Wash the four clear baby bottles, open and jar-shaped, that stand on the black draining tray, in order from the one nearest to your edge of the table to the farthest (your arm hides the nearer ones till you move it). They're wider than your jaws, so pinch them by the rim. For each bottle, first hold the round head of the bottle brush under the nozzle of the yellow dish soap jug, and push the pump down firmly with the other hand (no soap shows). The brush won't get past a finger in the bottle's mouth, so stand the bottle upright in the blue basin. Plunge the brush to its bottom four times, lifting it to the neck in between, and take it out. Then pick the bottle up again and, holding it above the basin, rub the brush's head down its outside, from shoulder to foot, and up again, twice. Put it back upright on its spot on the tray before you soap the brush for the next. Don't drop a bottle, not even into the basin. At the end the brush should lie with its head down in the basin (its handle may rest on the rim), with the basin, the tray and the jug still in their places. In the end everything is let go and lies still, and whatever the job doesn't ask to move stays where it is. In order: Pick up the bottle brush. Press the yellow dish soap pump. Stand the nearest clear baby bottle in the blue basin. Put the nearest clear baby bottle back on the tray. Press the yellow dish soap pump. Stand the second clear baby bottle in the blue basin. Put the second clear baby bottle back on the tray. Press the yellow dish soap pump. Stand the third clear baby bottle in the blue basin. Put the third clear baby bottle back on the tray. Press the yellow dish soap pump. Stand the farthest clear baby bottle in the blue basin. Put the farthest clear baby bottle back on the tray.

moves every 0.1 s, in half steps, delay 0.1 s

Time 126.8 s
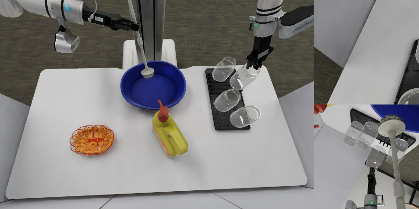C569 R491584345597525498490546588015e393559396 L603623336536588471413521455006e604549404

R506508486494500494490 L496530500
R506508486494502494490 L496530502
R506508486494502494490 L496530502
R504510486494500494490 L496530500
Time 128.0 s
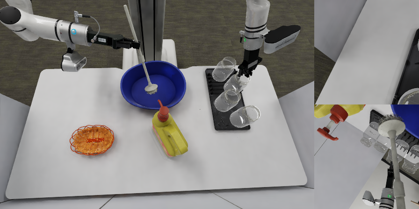C569 R492592335599515493497558581015e402565391 L603635337536588471413521455006e601554405

R506508486494500492490 L496502500500500500521
R506508488494500492490 L496502500502502500516
R508506488496500494490 L496502500
R508506486494500494490
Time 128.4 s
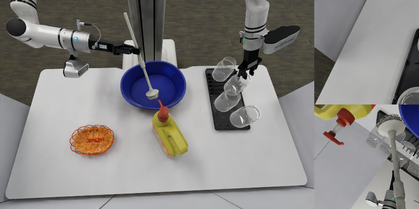C569 R492595332599511492500561579015e406566388 L603636336536588471413521456025e600554405

R506506484494500494490
R506504484494500492490 L498492500
R508498484494500492490 L498484500
R510496490 L500484498
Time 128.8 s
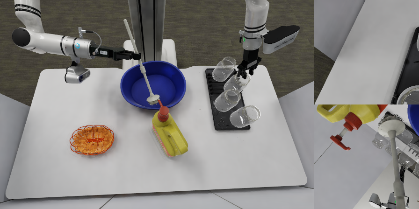C569 R492597329599506490503565576015e409566383 L603634337536589471413521456025e601553405

R510488488 L502482498
R508482482 L500478498
R509476480 L498476496
R506474482 L494476494
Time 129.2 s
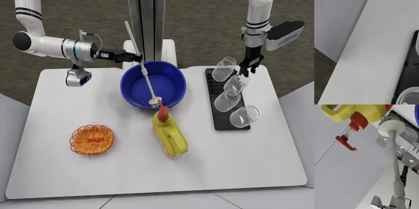C569 R494594326599505491504565576015e411565380 L602631337536589471413521456025e601552404

R504474482 L490478492498500500474
R505472480 L488480490498500500474
R504482488 L492488494500500500486
R504492496 L496494496
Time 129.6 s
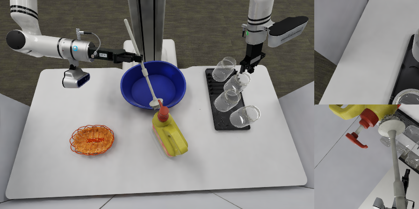C569 R494590323599505491504565576015e411563378 L601627335536588471413521456000e602551402

R502498498
hold
R502496500
R502496502
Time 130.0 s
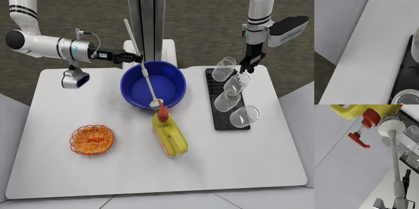C569 R494590322599505490504565576015e411563378 L600627335536589471413521456000e602551402

hold
hold
hold
L490498490500502502500e498500494
L463494459496510504500e491502474
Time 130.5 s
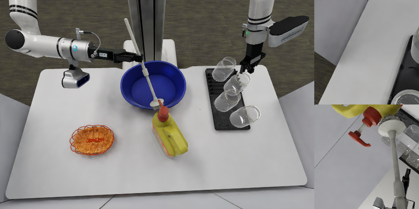C569 R494590323599505491504565576015e411563378 L600627335536589471413521456000e601551399

L424486420494522508500e479502447
L383474389492532512500e466500425
L347458368488538516500e454494409
L317444365486546516500e443486400
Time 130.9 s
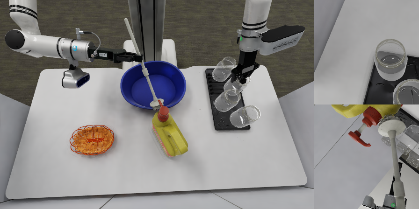C569 R494590323599505491504565576015e411563378 L579622315523589460404513474000e594550387

L297432375486550516500e431478400
L287422392486552514500e420472404
L288418416488550512500e416466416
L299420441488546510500e418464430
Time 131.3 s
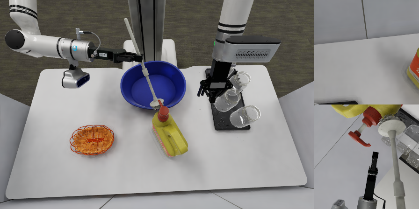C569 R494590323599505491504565576015e411563378 L538607292498586448400503509000e581545370

L327428463490538508500e427466446
L368446481492530506500e443472463
L420468492496518504500e467484479
L468488499498508500500e484494492
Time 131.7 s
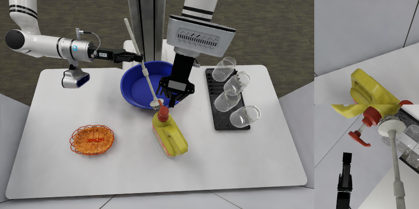C569 R494590323599505491504565576015e411563378 L511595287483582445405500530000e570540361

L492498500
hold
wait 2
L498514496
L498524492
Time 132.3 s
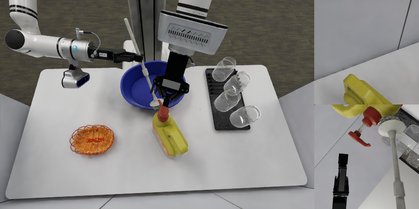C569 R494590323599505491504565576015e411563378 L510596286483582445405501531000e568540360

L496528492
L496528492
L496528492
L498528494
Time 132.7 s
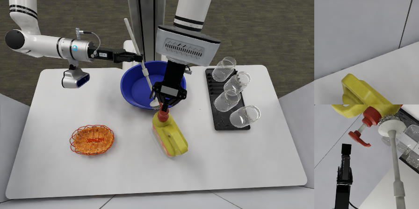C569 R494590323599505491504565576015e411563378 L509601285483582445405501531000e567542361

L502526500
L502526504
L504530508
L506534512
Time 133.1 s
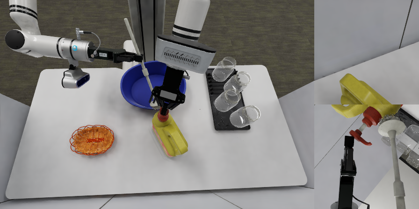C569 R494590323599505491504565576015e411563378 L509604284482581444405501532000e566544362

L506534512
L508536514
L508528514
L508522512506498500500
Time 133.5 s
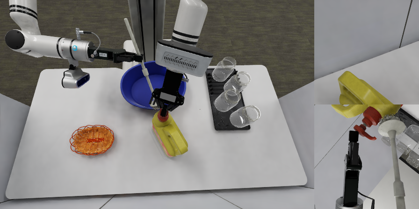C569 R494590323599505491504565576015e411563378 L509607284481580443405501532000e567546363

L508520512506498500500
L508520514506498498500
L508520514506498498500
L508520514506498498500
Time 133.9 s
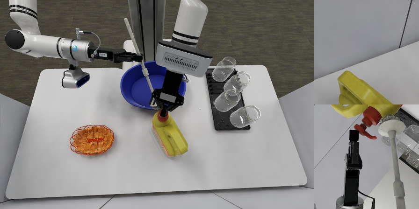C569 R494590323599505491504565576015e411563378 L509607284481580443405500532000e567546363

L508510512506498498500
L506498510506498498500
L504490508506498498500
L504488508
L502486506
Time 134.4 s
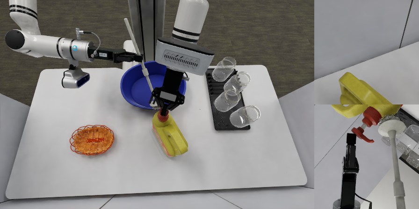C569 R494590323599505491504565576015e411563378 L509604284482581444405501531000e566544361

L502486502
L502482502
L502478502
L500472498
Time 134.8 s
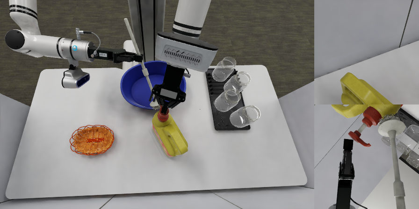C569 R494590323599505491504565576015e411563378 L509601284483582445405501531000e566541360

L500474500
L500472498500500502527
L500472500500500502527
L502482498500500500520
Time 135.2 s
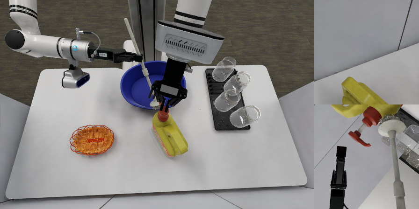C569 R494590323599505491504565576015e411563378 L509595284482582446405500531022e566539359

L500494500
hold
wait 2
L520504495498496498500e512500502
L572516488496490496500e544498513
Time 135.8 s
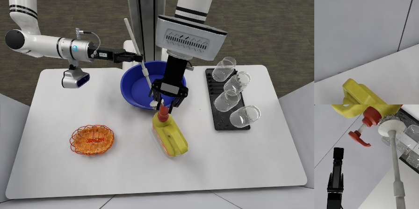C569 R494590323599505491504565576015e411563378 L510595284483582445405500531025e570538360

L644536488494482490500e585496530
L706558505496476484500e617490551
L739578540501476480500e630480571
L750592585509476478500e630470589
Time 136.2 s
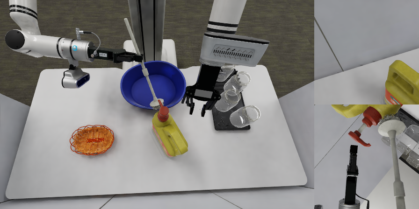C569 R494590323599505491504565576015e411563378 L545606286498581442402510518025e587536369

L739596626517478478500e614460597
L702584645520480483500e590456594
L652564638520484489500e564458578
L592536592514490494500e537470551
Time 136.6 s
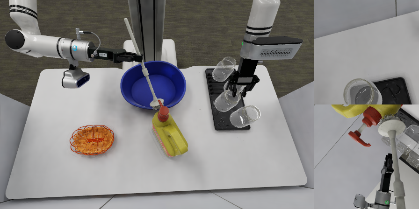C569 R494590323599505491504565576015e411563378 L586624314515588455402520506025e605529384

L537512539504496498500e515486522
L506502508
hold
hold
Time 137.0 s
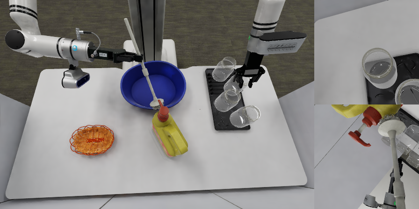C569 R494590323599505491504565576015e411563379 L590625318517588457402521505025e608527388

hold
R496500504504502502490 L500506492
R492500508510502504490 L500512484
R488506508512504508490 L495514480
R486506506512504508490 L493514480
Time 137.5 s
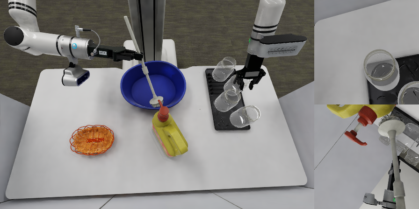C569 R494589324599508490503560580015e408564381 L591627316517588456402521504025e607528387

R486504508512502506490 L492516482
R486504508512502506490 L492518484
R486504508512504508490 L494522488
R486506506512504508490 L494524492
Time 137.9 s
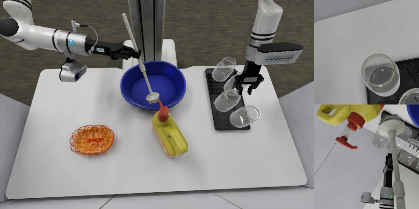C569 R492589326599513490502552585015e404563385 L590630313517588456402521504025e605531385

R484506506510504508490 L496526496
R486504506512502508490 L494526498
R484504506512502508490 L496524502
R484504504512504508490 L496520502
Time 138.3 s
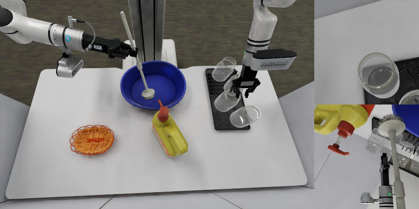C569 R490589328598518490501544590015e400562387 L590635312517588456402521505025e604534384

R484506504512504508490 L498512502502500500474
R484506504512502506490 L498506500502500500474
R482504502512502506490 L498502500500500500486
R484504504512502508490 L498500500500500500495
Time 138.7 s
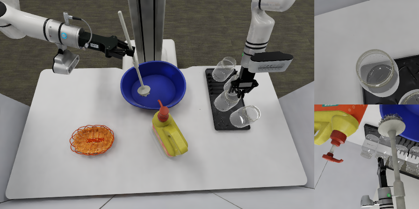C569 R487590329597523490502535594015e397560388 L590637312517589457402521505006e603535384

R484504502512502508490 L498500502500500500495
R482504502512504506490 L498502500500500500495
R484504500512504506490
R484504502512502508490
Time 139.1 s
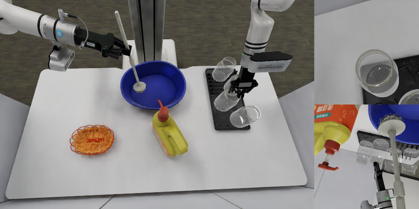C569 R485590330596528490502525597015e394557388 L590637312517588457402521505005e603535384

R482502502512502508490 L498490502
R484502500510502508490 L498478502
R486502500512502506490 L502470498
R486502500512502506490 L504468496
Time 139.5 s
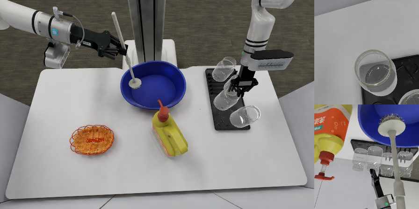C569 R482591330594533492503516599015e391554388 L589634313517589457402521505005e604533384

R484500502512502506490 L504468496
R484500502512502508490 L504468496
R486498502512502508490 L504468496
R486498502510502506490 L502470496
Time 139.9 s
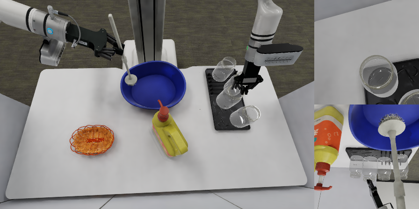C569 R479591331592538494504506600015e389551387 L590628313517589457402521505005e605529384

R490500500506500504490 L502480496
R490498502504500504490 L502482498
R488494502504500504490 L502480500
R488494502504500504490 L502478496
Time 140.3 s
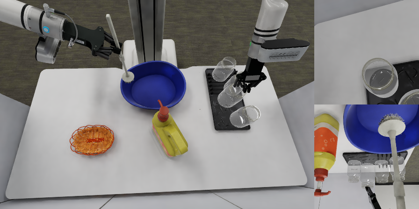C569 R477590332591541495505501600015e388549387 L590624313517589457402521505005e606526384

R486490504 L502476496
R484482506 L500472498
R480480505 L502468498
R480480507 L502468496
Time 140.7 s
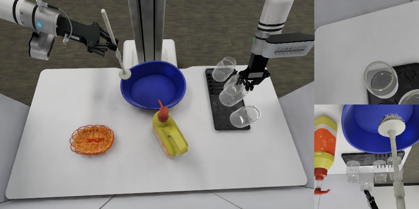C569 R474587333591541496505500600015e386546387 L589620313517589457402521505005e607523384

R482480508 L502468496
R482480506 L502470496
R488490504 L504480498
R494498500 L502490498
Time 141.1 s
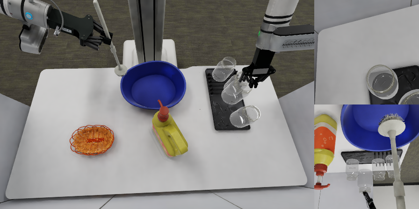C569 R472583334591541496505501600015e384544389 L590615312517589457402521505005e608519384

hold
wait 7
L460504493502514502495e492506490
L354508484504546504495e471522457
L230508489504584508495e436540422
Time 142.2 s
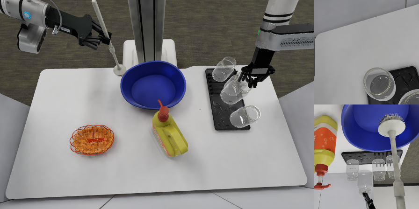C569 R471583334591542495505501600015e383544389 L579615311511589457404521518005e604521380

L151498519502612508495e405546401
L279496522500570504495e434528438
L299490551498568502495e425522444
L294488577494582496495e411518444
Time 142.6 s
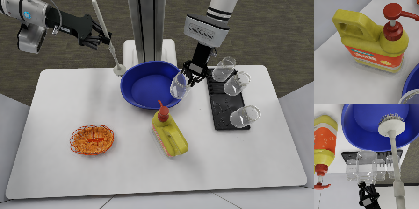C569 R471583334591542495505501600015e383544389 L529614315484590459432520570005e590527367

L310482577496570504495e423514454
L427494534498528500495e464506481
L488502508
hold
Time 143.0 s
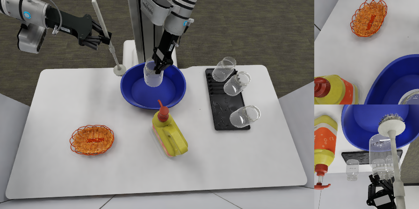C569 R471583334591542495505501600015e383544389 L505612325471589464455521587005e581529361

hold
hold
L500512500
L500522500
L500528502
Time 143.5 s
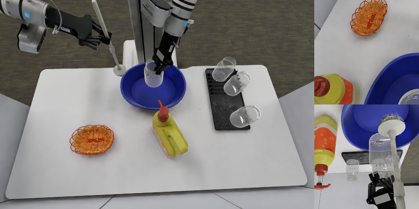C569 R471583334591542495505501600015e383544389 L505614325471589464455521587005e581530361

L498528502
L498528502
L498528502
L498528502
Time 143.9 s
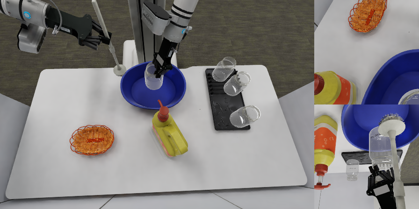C569 R471583334591542495505501600015e383544389 L505620325471589464455521587005e580534362

L498528502
L498528502
L500530502
L500528502
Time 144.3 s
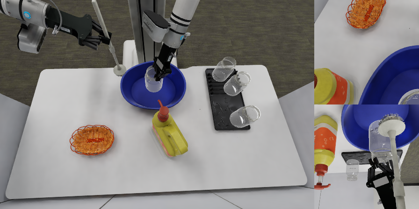C569 R471583334591542495505501600015e383544389 L505625324471589464455521587005e579537363

L498528504
L498528502
L498528502
L498528502
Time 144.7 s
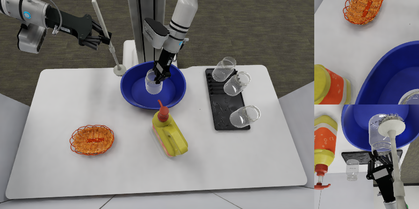C569 R471583334591542495505501600015e383544389 L505631324471589464455521587005e579540364

L498528504
L498518504
L498516502
L498518500
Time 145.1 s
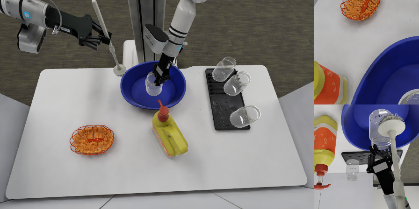C569 R471583334591542495505501600015e383544389 L505635324471589464455521587005e578543365

L500518502
L498514502
L498514502
L500510502
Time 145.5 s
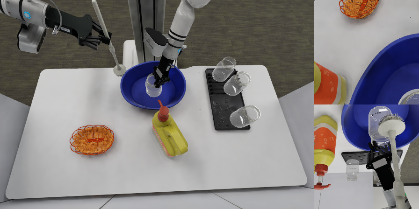C569 R471583334591542495505501600015e383544389 L505638324471589464455521587005e577545366

L500504502
L500502504500500500522
L500502504500500500522
L500502504500500500517
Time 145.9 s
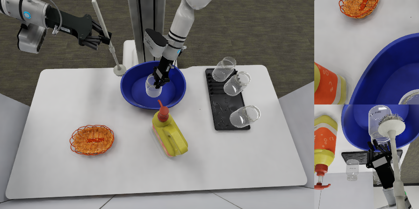C569 R471583334591542495505501600015e383544389 L505638325471589464455521587023e577545366

hold
hold
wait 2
L500490500
L500478500
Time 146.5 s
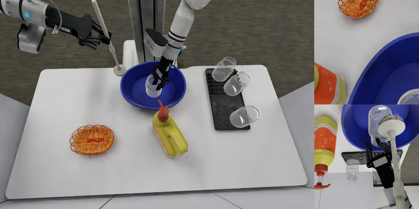C569 R471583334591542495505501600015e383544389 L505638325471589464455521587026e577545366

L500472496
L502472496
L502472496
L502472496
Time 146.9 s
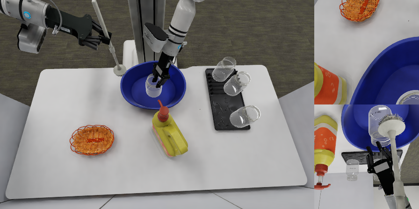C569 R471583334591542495505501600015e383544389 L504633325471589464455521587026e578542365

L502482496
L502494496
L502498496
hold
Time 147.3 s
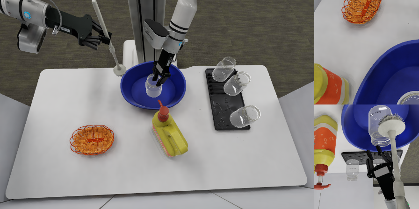C569 R471583334591542495505501600015e383544389 L505631325471589464455521587026e579541365

L500498496
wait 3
L512496504e512498506
L542490515502500502500e545500525
L579484530e581500554
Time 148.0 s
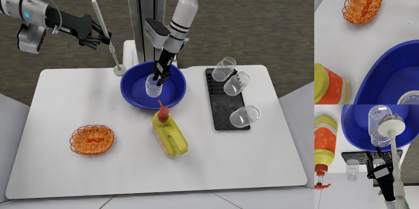C569 R471583334591542495505501600015e383544389 L507629326469588464456521588026e584540368

L607480545e598494577
L613478555e596486589
L599480553500496496500e578482582
L567488540e549486557
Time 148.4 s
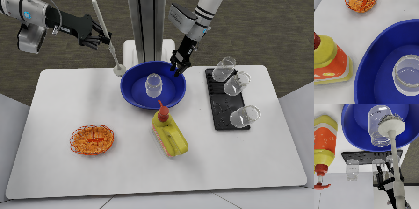C569 R471583334591542495505501600015e383544389 L527624336470588464456520587026e599539380

L530496517e519494527
L508500502
hold
hold
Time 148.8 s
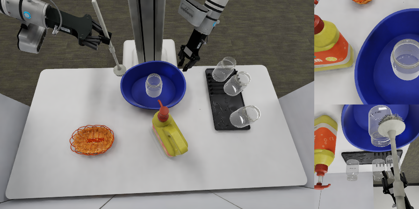C569 R471583334591542495505501600015e384544388 L530623338471589464455521587026e603538386

hold
R514504496e504502496
R550512487e513506478
R597516481502502500490e527510459
R628512483e537510447
R636504494e541506443
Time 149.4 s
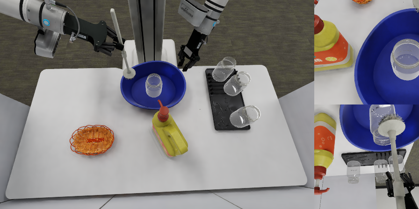C569 R487588331590543495507498600015e388545382 L530623338471589464455521587026e603538386

R620498503494496498490e537504451
R578494506494496496490e527502469
R534494503e512502488
R510496500
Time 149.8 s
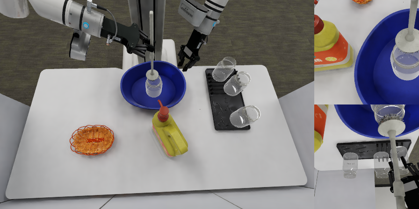C569 R503588332591542495505500600015e393546375 L530623338471589464455521587026e603538386

R504496500
R504498500
R504498500
R504498500
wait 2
